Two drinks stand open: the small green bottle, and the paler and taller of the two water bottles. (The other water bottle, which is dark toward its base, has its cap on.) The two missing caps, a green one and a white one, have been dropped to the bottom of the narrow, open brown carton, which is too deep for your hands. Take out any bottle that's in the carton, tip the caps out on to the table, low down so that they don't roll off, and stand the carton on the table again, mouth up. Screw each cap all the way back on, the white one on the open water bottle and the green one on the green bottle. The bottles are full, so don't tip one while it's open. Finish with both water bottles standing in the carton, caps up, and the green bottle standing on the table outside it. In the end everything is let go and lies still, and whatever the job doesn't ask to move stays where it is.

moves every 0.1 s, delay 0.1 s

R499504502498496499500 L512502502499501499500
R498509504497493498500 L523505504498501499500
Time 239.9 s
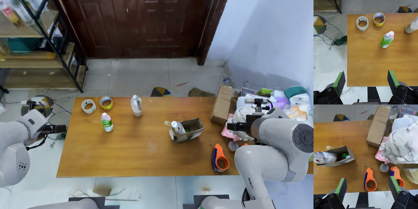C561 R596679324501588547600498500087e581635175 L391680321500588547600499503088e412635173

R497514507495489497500 L538508507497502498493
R496517509494486496500 L549510509496502496493
R496518511493484496500 L554510510495503495493
R498513511495487496500 L543508509496502496500
R499511512495487497500 L543508510496502496495
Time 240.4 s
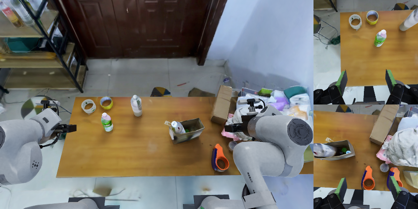C561 R594685325498591541599496514087e584631179 L403683322502590544600498500081e411633174

R500510513495486497500 L545507511496502496495
R500511514495485497500 L551506513496502495500
R500507513496487497500 L543503512497502496500
R500508514496487497500 L544503513496502496495
R500509514495486498500 L546504514496502495495
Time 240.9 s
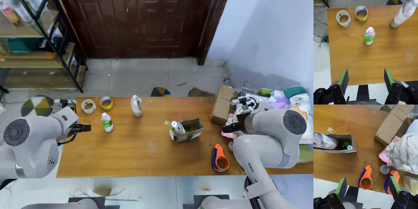C561 R593690328494594534595495529087e589626185 L418687324505592540600496497076e408630178

R500512514495484498500 L551505515496502495500
R501509513496487498500 L543503514496502495500
R500510513495487499500 L545504514496502495495
R500510514495486499500 L547504514496502495495
R500512514495485499500 L553505514496502495500
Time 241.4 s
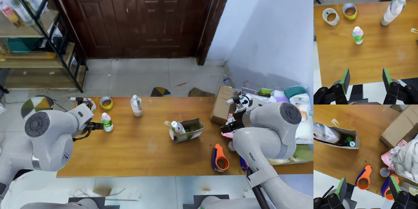C561 R592696330489596527589497545087e593621193 L431690326509593535600492495068e407624185

R500509513495488500500 L545504512496502496500
R499510513495487500500 L546505512496502496493
R499510513495486501500 L548505513496502495493
R497512513495484502500 L553506514495502495494
R497509511495487503500 L546504512496501495500
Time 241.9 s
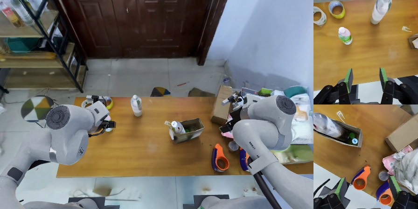C561 R591701333485597520581500559087e597617202 L446692328512594531599490492058e407619193

R496509511495487504500 L547505513496501495500
R494510511495487505500 L549505513495502495500
R493511511494485506500 L554506513495502494500
R494508509495488505500 L546505511496502495500
R494509510495487506500 L548505512496501495500
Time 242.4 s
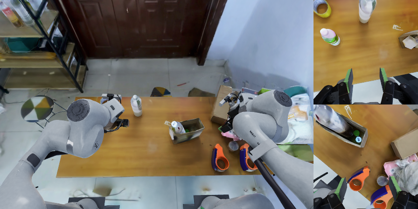C561 R591707336479597512570506571087e600614211 L461695331516595526599487490059e408614203

R494509511495487507500 L550506512495501495500
R493511511495485508500 L555506512495502494500
R495508511496488507500 L547505511496502495500
R494509511496488507500 L548506512495502495500
R494510512497487508500 L550506512495501495500
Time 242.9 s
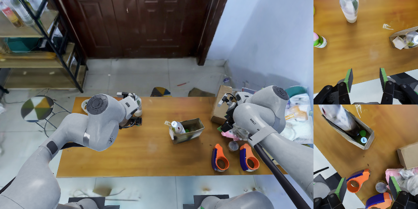C561 R590712339472596505558513581087e601611221 L475698333519596522598484488059e411610214

R493511512497486509500 L555506512495501494500
R495509511497489507500 L547505510496501495500
R495509511498488507500 L549506510495501495500
R494510512498487508500 L550506511495501495500
R493511512499486510500 L554506512495502494500
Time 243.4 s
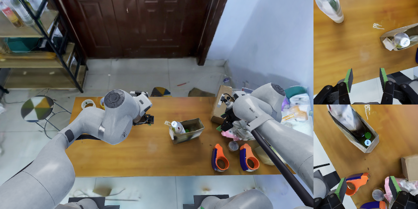C561 R588717341464593498544519588087e599610232 L489701335522596517597480487059e414609226

R495509511499489508500 L546505511496502495500
R496510512500489508500 L547507512496502495500
R495510513500488509500 L549508512495501496500
R494511513500487510500 L553508513495501496500
R496509512500490508500 L545506512496501497500
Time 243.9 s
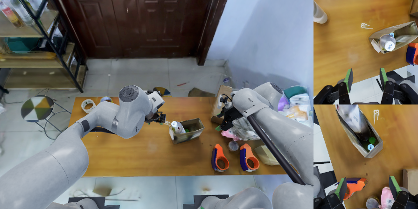C561 R586722343455589492528522593087e595609243 L505704337527596511596475485059e418609238

R496512514501488508500 L544511513497502498500
R494515514503487510500 L544515514497502498500
R494514514503487511500 L542515513497502498500
R495519515504485512500 L539520512497502498500
R494522516505483514500 L535525511497502498500
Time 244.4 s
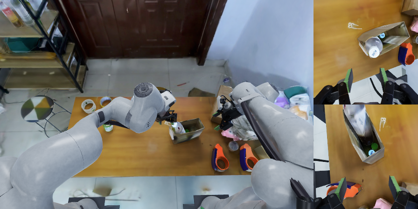C561 R584728346446583487510521597087e588611257 L519709338530595505594471484059e422611251

R493526517508481515500 L527524510
R493529516509481515500 L521522508
R495522513506487511500 L514513507
R493518511506488511500 L510505506
R491512510507490511500 L507499505
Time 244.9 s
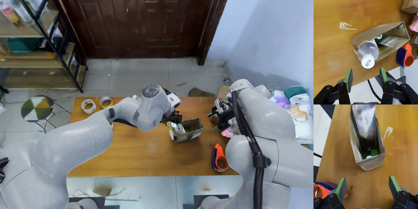C561 R581738349437575482487513598087e579617274 L525717340532595501593469484059e425615261

R491507509507492511500 L506496505
R491505507507493510500 L506496504
R491504506506494509500 L505497504
R491503505506495508500 L505498503
R493501505504497507500 L503500502
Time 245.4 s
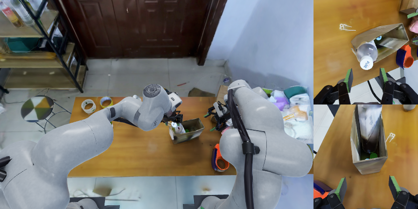C561 R579742350433571480475504597087e577621280 L526717341532595502594469483059e425615261

R494501505503498505500 L502501502
R493501504502500504500 L501502502
R492502504501500504500
R492502504501501504500e507501503
R494502504501501503500e508501502
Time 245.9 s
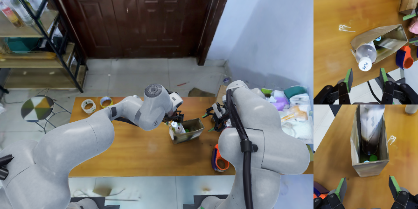C561 R576744349432570479472502596087e577622281 L527717341532595502594469483059e426615262

R497500505502501503500
R500498505502501502500
R501497505
R500497505
R499497505
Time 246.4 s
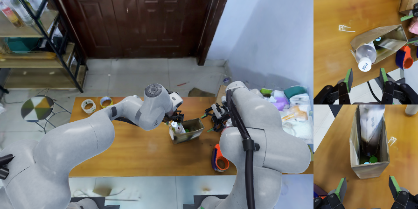C561 R576745349430569479472501596087e578622282 L528717341532595502594469483059e426615262

R499497504
R499497503
R499498501
hold
hold
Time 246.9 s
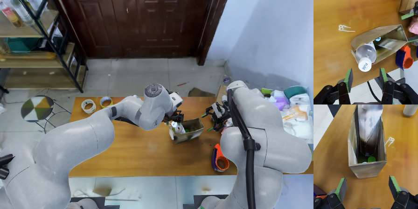C561 R576744351430568480472500596087e579622282 L528717341532595502594469483059e426615262

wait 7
L499504501500500499500
L500509502500500498500
L502514502
L504519500
L506522499
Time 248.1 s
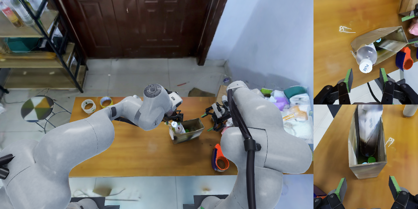C561 R575744350430568480473500596087e579622282 L527718342532595503594469484059e426616263

L507522499
L506518500
L504514501
L503510501
L502507501
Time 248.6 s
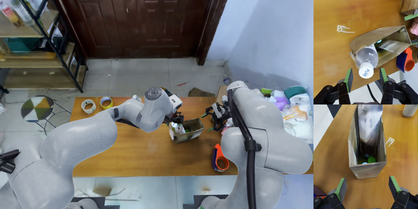C561 R575744350429568480473499596087e579622282 L529723342533594502593468484059e427617265

L502506501
L502505501
L502505501500501499462
L502505500500501499462
L501505500500501499463
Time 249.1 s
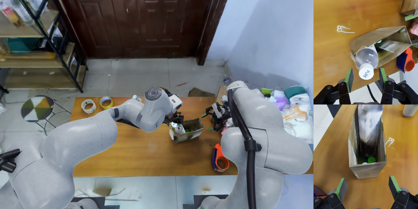C561 R575744350430568480473499596087e579622282 L529723342533594503593468484049e427617266

L501503500500501500479
L500502499500501500490
L500502499500501500490
L500502499500501500490
L500502499
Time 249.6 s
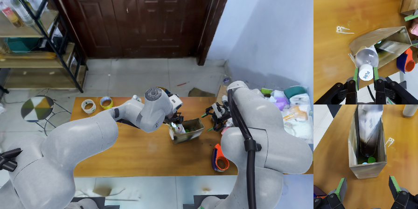C561 R575744350430568480473499596087e579622282 L529724342534594503593467483031e427617266

L500502499
L500502499
L500502499
L505499498500499503490
L511496498500499506490
L518490497500499511490
L523486498499498513490
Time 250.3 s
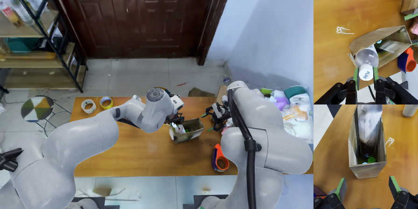C561 R575744350430568480473499596087e579622282 L530723341531595504594470482031e428618266

L523478500499497514490
L521470502499496513490
L512464505499496509490
L506457508500496504490
L498446508501496502490
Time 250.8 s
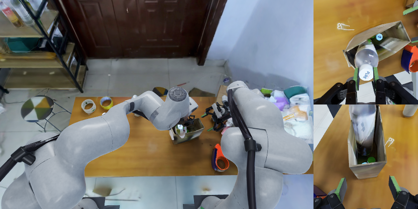C561 R575744350430568480473499596087e579622282 L537720338516599503597484481031e434621268

L493437506501496501490
L489428503501496501490
L487421500501497501490
L485418496501497500490
L484417494501497499490
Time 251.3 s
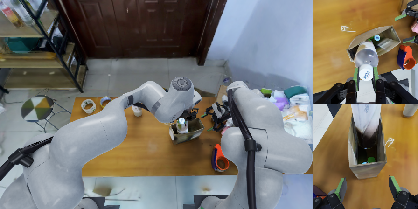C561 R575744350430568480473499596087e579622282 L537705341514599504597486482031e433620267

L484419493500497499490
L484420491499497498490
L480417490498497499490
L476413489498496499490
L479430490498497498490
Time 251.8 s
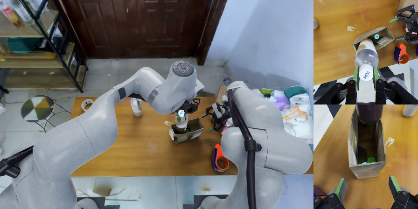C561 R575744350430568480473499596087e579622282 L533683341513599505598488483031e430616262

L471443488498497498490
L463457486498497498490
L453463484498497499490
L460469484498497499490
L455478481
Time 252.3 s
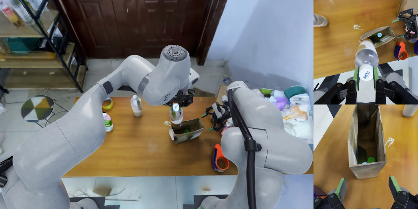C561 R575744350430568480473499596087e579622282 L524671341512599505598489486031e427614258

L453486479499498499490
L447493477499497499490
L454492479
L454492480501497498490
L454493480501497498490
